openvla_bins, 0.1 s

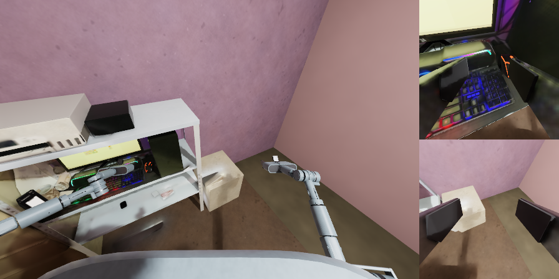R 404 156 929, -1 -3 100, 100 -3 1, 88. L -556 181 935, -8 0 100, 99 -10 8, 63. Base. Camera 846, 0 -79 -61

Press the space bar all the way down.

128 128 128 128 128 128 254 127 129 126 128 128 128 165 128 128 128
